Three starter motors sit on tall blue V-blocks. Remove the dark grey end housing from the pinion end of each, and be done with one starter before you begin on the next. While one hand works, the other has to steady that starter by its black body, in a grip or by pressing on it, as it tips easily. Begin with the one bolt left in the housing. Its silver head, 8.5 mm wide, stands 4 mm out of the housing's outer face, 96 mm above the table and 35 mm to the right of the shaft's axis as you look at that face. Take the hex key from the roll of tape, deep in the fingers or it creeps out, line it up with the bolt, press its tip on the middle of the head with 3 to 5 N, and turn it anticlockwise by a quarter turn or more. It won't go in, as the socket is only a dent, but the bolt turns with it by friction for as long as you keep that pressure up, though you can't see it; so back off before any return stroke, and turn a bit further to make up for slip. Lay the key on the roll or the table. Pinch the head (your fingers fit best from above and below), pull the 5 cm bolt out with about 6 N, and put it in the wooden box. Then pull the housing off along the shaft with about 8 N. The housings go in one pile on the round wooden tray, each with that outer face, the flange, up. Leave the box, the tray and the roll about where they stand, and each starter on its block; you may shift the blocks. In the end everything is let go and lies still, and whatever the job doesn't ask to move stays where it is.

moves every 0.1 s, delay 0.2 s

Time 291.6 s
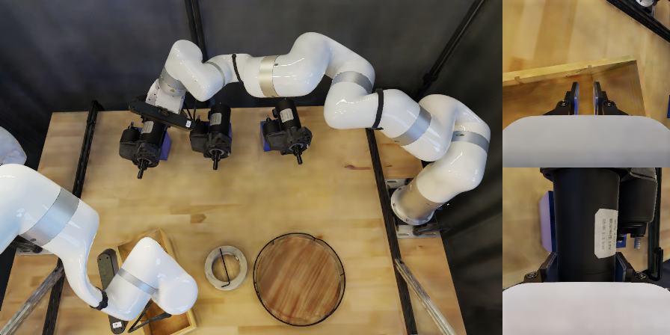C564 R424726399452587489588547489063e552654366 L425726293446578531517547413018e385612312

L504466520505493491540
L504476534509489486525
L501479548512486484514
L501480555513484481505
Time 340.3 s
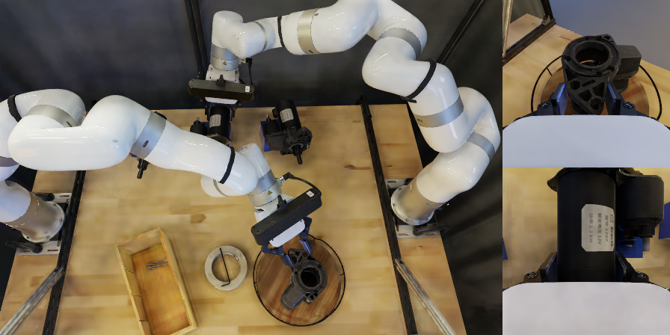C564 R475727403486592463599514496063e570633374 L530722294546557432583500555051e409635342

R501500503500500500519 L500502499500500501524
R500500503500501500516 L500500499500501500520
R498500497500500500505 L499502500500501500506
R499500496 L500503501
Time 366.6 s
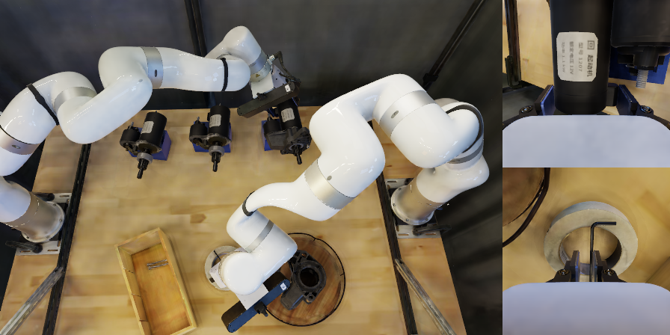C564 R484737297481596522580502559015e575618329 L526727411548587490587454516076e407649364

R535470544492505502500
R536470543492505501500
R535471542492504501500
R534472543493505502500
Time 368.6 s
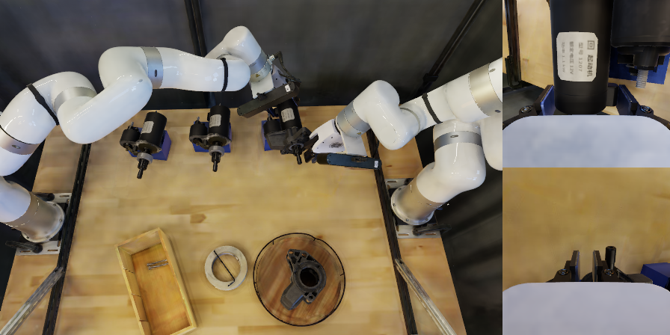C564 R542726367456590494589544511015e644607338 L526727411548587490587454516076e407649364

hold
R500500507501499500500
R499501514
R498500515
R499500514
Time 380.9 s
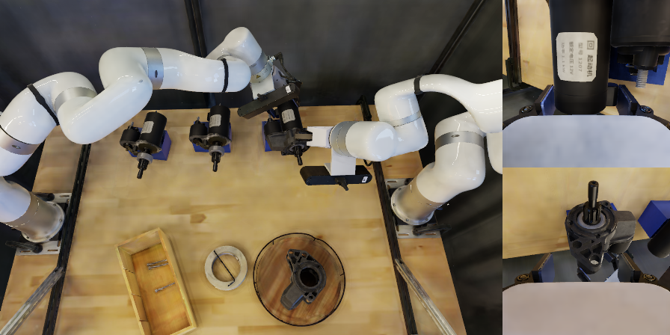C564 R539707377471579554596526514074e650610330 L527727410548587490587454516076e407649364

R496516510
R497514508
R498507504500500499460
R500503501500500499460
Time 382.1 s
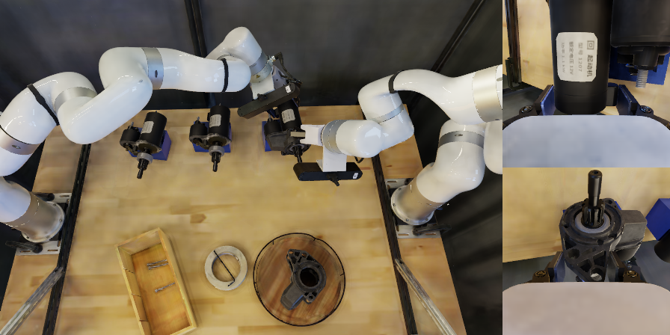C564 R537713381471579554596526514051e642607330 L527727411548587490587454516076e407649364

R501500492
R502500483
R503500475
R503499472 L498500502
R504499464 L498500502
R504498458
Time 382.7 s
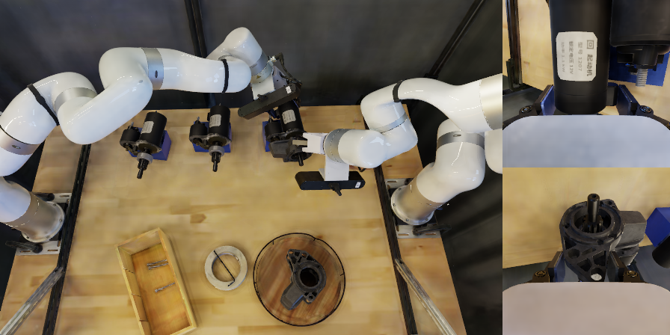C564 R540714370472580554596526512051e646608331 L527727410548587490587454516076e407649364

R502497460
R501497464500498500490
R493492469494496495490
R485486472488495490490
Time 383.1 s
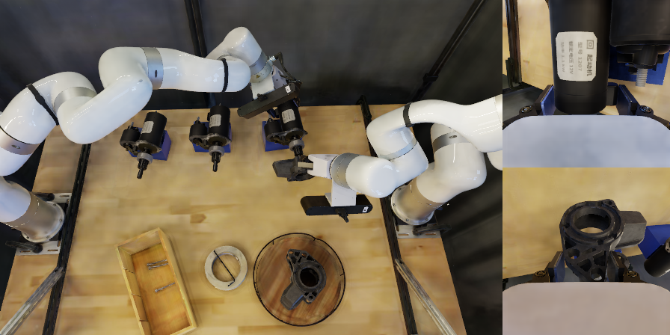C564 R542714356472580553596525513051e649609334 L527727410548587490587454516076e407649364

R476478467481495487490
R471474460477494484490
R468473459475494483490
R469474458474493483490
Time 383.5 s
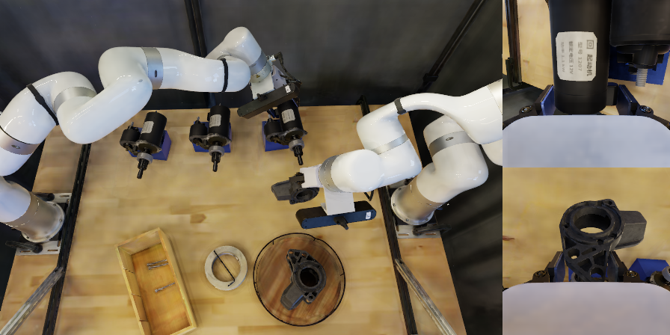C564 R535707341488595528598507519051e640606340 L526727411548587490587454516076e407649364

R474480460473493484490
R478485461473493485490
R488493463473493487490
R493499463472493488490
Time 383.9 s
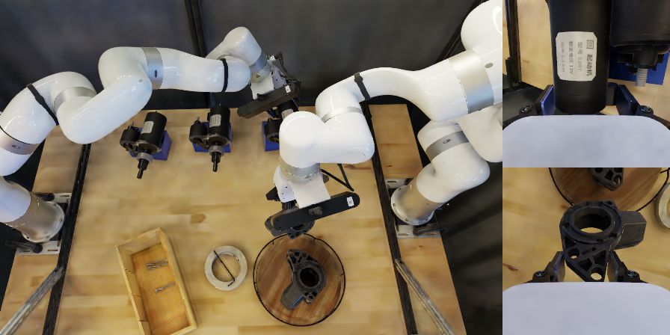C564 R527698321514598486594491532051e620603341 L526727411548587490587454516076e407649364

R501506464471494488490
R505511465470494490490
R508513470474494491490
R508513474478495491490
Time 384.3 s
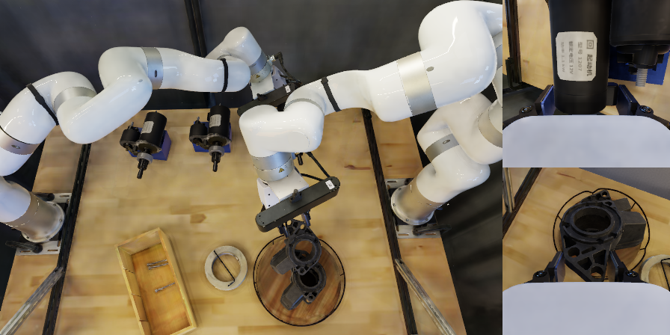C564 R527699304533578447588495547051e603604338 L526727411548587490587454516076e407649364

R506509481484496494490
R503507489490497496490
R501502493495499498490
R500502498
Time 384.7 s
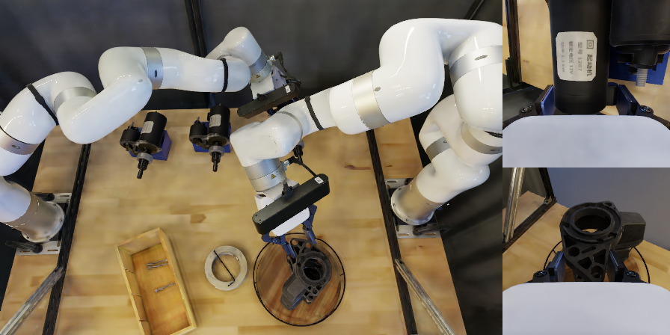C564 R530703295543559432584501554051e591607336 L526727411548587490587454516076e407649364

hold
hold
R499506500499499500490
R499513500
R500516500
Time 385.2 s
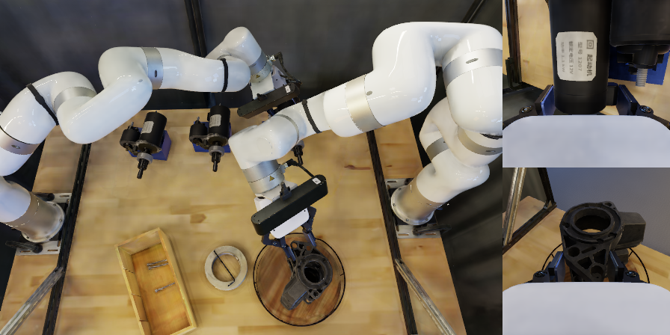C564 R530705295544558431584501554051e588608335 L526727411548587490587454516076e407649364

R500514499500499499490
R500513500
R500512500
R500506500500500500525 L500500500500500500514
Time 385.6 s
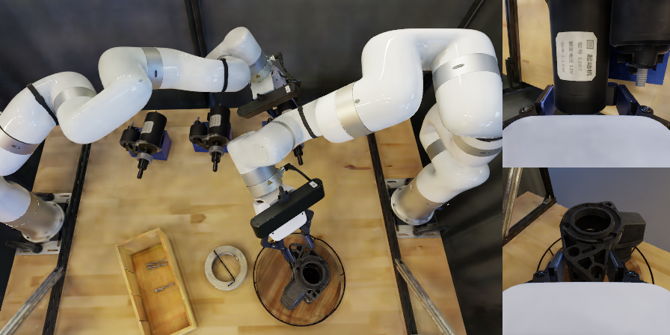C564 R530710295545557432583500555051e586610335 L526727411548587490587454516076e407649364

R501502500500500500525 L500500500500500500513
R500501500500500500521 L501500500500500500511
R500500500500500500506 L501502497
L501502497
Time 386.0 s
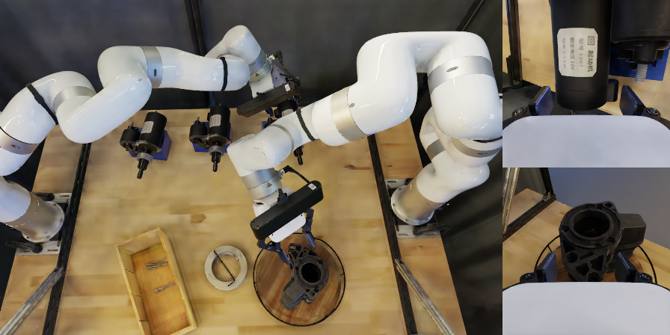C564 R530711295545557432583500555073e584610334 L526726412548587491587453516088e407648364

L500502498
hold
hold
hold
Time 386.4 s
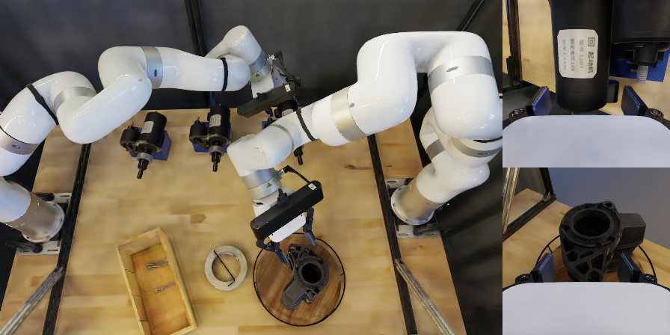C564 R530711295545557432583500555074e584610335 L526727411548587490587454516088e406647364

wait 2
R497495505 L497494500
R493490511 L494488501
R486478519 L488475504
R483469524 L484466505
R482461523 L484457504
R485457519 L485452503
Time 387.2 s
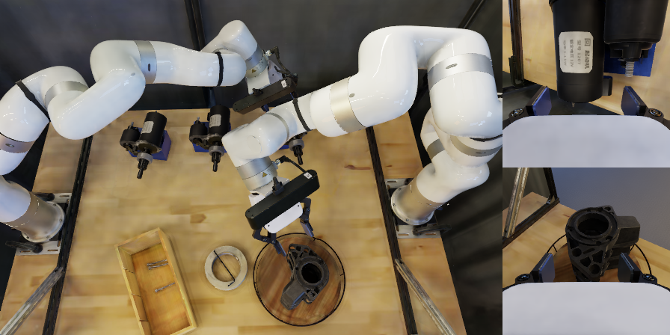C564 R526703301546557432583500556074e584610336 L522719412548587490587454516088e403641363

R488466513 L488453504
R491478509 L491456504
R496490504 L495468503
R498497501 L497477504
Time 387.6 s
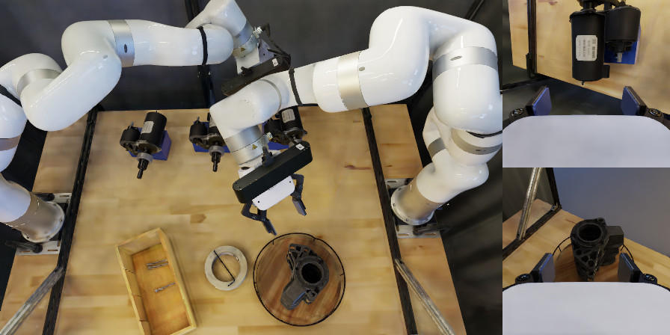C564 R521689307545557432583500555074e585610338 L516702412547587489588455516088e398632362

L497489503
L499496502
hold
hold
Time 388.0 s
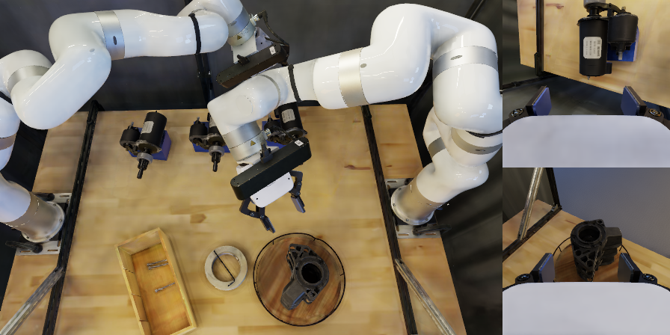C564 R521688308545557432583500555074e585610338 L516696413548587490587454516088e396630361

hold
hold
hold
hold
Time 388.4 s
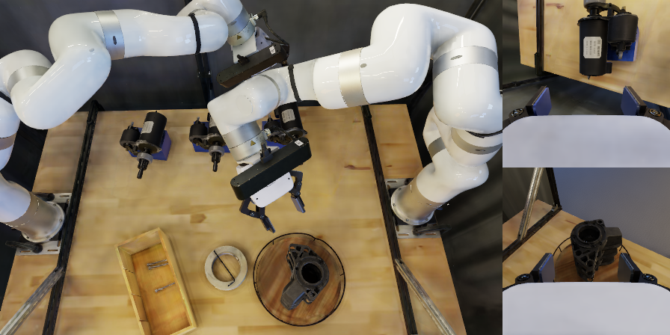C564 R521688308545557432583500555074e585610338 L515696413548587490587454516088e396630361

hold
hold
hold
hold
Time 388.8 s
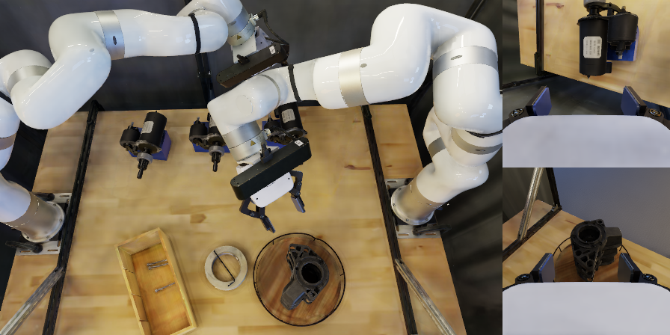C564 R521688308545557432583500555074e585610338 L515696413548587490587454516088e396630361

hold
hold
hold
hold
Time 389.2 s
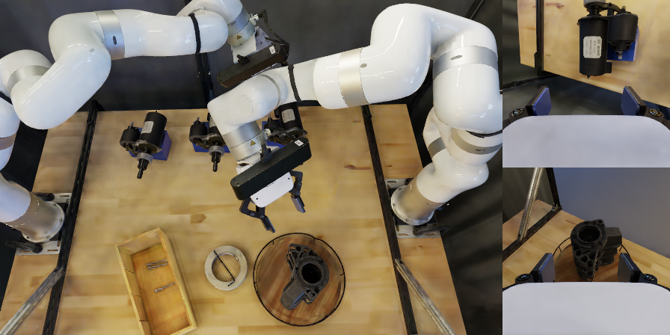C564 R521688308545557432583500555074e585610338 L515696413548587490587454516088e396630361

done
